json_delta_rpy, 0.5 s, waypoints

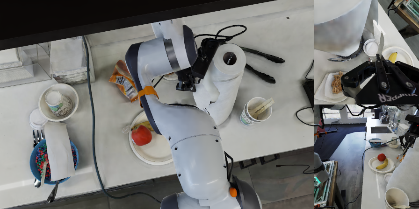R 590 -212 206, -41 -16 -90, -62 77 14, 4. Camera 308 51 1199, 27 -12 -95, -43 -90 0

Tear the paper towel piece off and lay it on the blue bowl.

{"arm": {"position": {"x": -4.2, "y": 15.0, "z": 6.9}, "rotation": {"roll": -0.2, "pitch": -0.8, "yaw": -0.9}, "grip": 0.00}}
